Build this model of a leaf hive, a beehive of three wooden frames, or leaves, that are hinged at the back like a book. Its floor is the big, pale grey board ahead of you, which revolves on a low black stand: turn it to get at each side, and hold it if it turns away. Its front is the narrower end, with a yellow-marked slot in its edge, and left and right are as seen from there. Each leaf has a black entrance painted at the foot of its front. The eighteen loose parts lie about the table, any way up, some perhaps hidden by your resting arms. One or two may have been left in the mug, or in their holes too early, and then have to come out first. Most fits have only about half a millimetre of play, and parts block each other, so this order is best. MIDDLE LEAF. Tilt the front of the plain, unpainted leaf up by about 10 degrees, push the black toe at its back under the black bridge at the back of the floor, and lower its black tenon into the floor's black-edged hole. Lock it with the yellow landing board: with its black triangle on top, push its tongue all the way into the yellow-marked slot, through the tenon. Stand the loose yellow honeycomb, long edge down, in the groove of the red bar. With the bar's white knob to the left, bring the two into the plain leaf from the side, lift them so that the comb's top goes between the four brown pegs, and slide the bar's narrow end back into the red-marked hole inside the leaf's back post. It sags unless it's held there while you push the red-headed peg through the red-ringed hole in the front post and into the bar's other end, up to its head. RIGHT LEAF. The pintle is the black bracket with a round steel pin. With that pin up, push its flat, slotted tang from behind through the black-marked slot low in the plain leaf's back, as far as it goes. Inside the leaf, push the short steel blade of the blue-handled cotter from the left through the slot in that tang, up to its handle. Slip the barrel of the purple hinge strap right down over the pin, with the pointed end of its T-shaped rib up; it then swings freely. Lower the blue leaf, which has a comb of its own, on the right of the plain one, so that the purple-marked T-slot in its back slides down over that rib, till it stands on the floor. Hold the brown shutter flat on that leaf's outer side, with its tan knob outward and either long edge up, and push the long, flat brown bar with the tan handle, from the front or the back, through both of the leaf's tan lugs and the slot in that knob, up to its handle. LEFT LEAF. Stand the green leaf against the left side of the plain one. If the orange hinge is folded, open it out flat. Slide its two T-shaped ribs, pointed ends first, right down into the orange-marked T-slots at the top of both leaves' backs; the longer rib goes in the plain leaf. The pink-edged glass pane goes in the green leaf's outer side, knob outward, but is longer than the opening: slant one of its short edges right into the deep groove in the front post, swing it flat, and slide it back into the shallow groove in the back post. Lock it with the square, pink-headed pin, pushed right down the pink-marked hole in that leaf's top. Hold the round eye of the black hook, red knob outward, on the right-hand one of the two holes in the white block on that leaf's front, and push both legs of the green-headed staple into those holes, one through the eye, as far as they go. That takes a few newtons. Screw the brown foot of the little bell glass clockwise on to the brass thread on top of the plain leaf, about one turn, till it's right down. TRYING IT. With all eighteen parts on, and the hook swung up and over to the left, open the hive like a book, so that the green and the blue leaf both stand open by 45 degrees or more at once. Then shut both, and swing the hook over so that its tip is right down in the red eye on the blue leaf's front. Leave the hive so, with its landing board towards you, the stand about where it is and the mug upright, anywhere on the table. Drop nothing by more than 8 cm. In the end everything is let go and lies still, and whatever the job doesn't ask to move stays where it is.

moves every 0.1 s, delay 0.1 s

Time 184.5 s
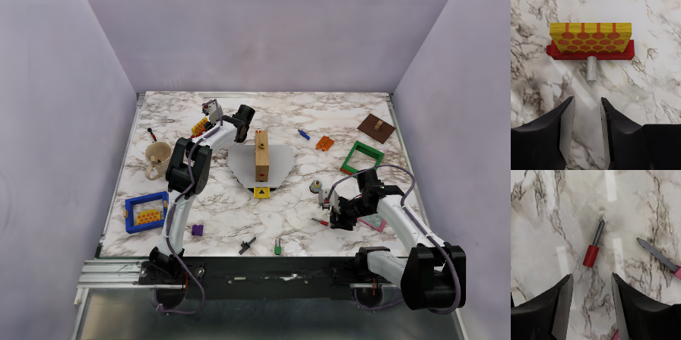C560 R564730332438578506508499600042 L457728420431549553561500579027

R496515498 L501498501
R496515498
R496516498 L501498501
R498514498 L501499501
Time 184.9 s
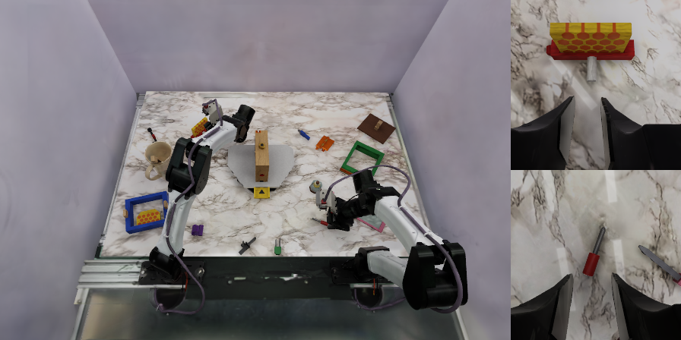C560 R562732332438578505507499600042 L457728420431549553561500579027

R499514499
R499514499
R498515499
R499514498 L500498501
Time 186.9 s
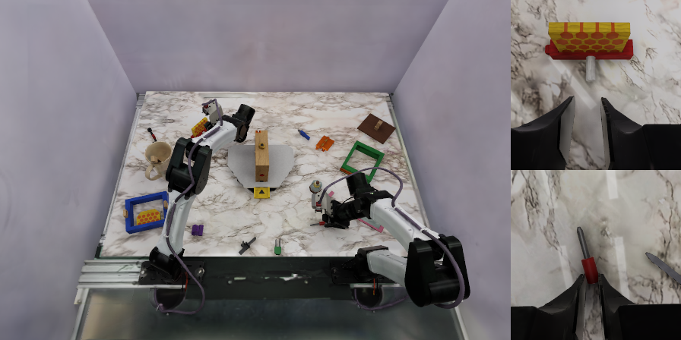C560 R561737332440580506509500600014 L458728420431550553561500579027

R499500500500500501487
R499500499500500501487
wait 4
R499498499500500501514
R500497499500500501514
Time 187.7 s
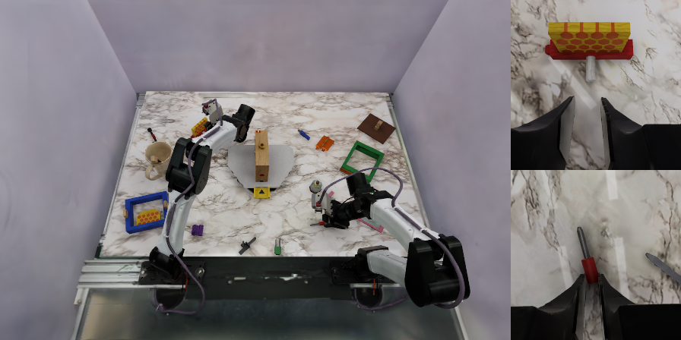C560 R561737332439579506509500600014 L458728420431550553561500579027

R500497499500500500513
R500497500
R500497500500498500500
R500497500500496500500
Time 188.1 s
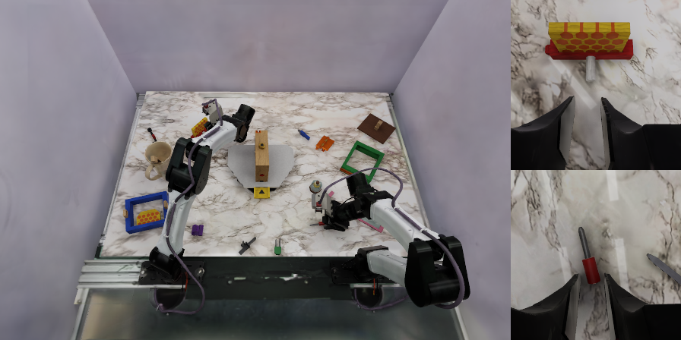C560 R561737332439579505509500600026 L458728420431550553561500579027

R500497500500495499500
R498497500499494500500
R498497500499494499500
R499496500499494499500
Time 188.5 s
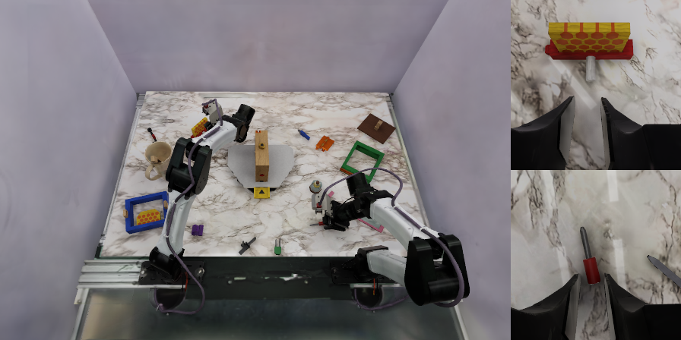C560 R560737332438579503505500600026 L458728420431550553561500579027

R499496500500493499500
R498496500499493499500
R498496500499493499500
R497496500499493499500
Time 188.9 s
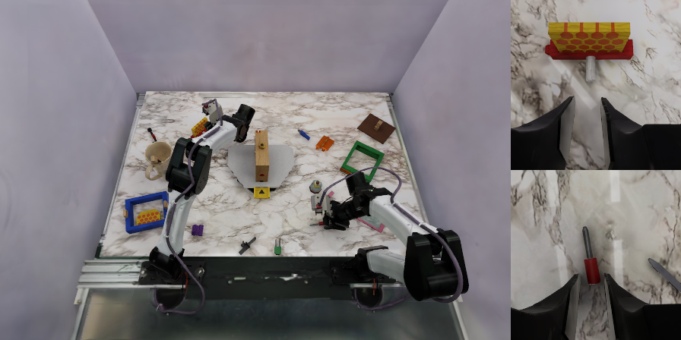C560 R561737331439579500500500600026 L458728420431550553561500579027

R497496500500492500500
R497496500500492500500
R497496500500492500500
R496496501500492500500
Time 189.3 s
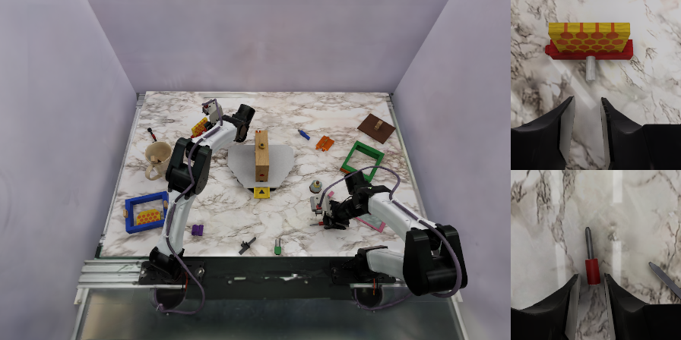C560 R560737331439579497495500600026 L458728420431550553561500579027

R496496501500492499500
R496496501500492499500
R497498501500494499500
R498499501500496499500
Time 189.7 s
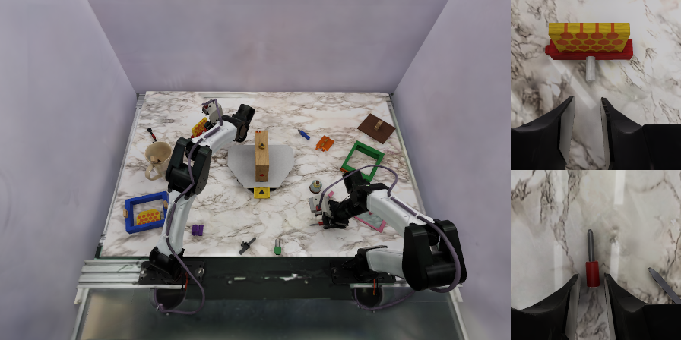C560 R560737331439579494489500599026 L458728420431550553561500579027

R499499502
R499499501
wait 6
R498499500
R497498500
R497498500499498499473
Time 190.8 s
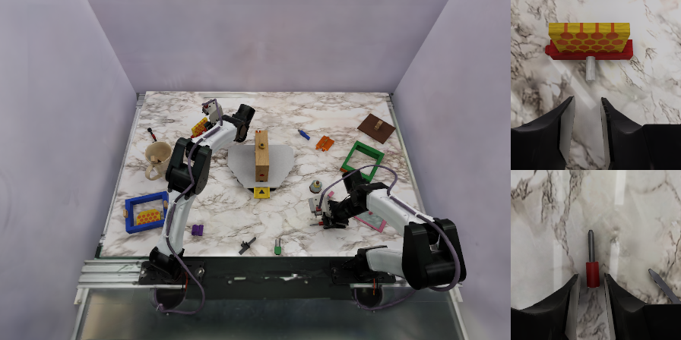C560 R559737331439579493488500599026 L458728420431550553561500579027

R498498500499498499473
R499498501499499499484
R499498501499499499489
R499498501499499499489
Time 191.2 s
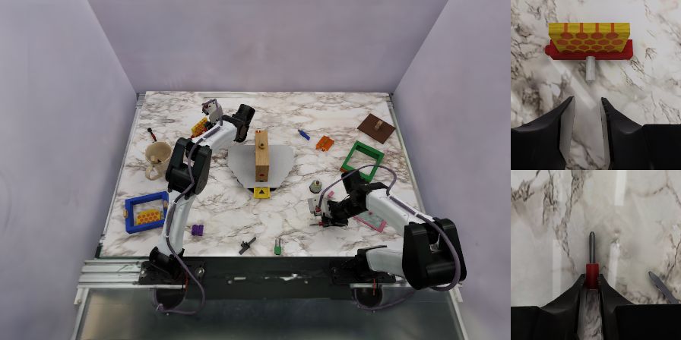C560 R559737331439579493487499599012 L458728420431550553561500579027

R499498501499499499489
R500498502
R500498502
R501498502
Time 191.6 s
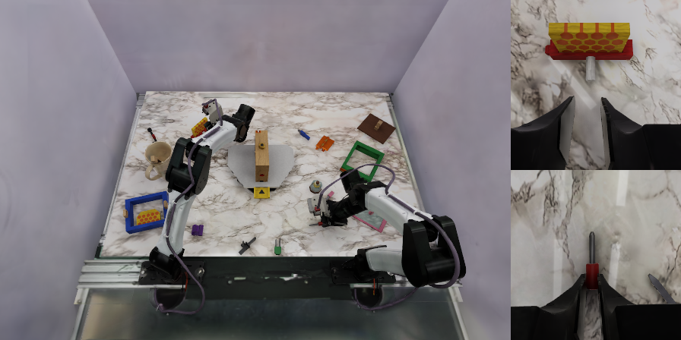C560 R559737331439579491486501599012 L458728420431550553561500579027

R501498502
R501499502
R501499502
hold
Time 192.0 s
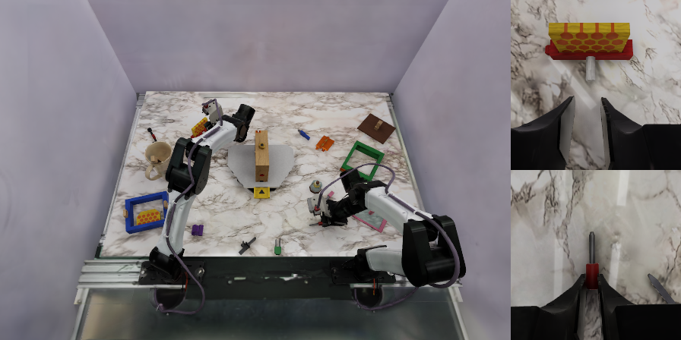C560 R559736331440579491486501599012 L458728420431550553561500579027

hold
L498502502
L496504503
L495506504
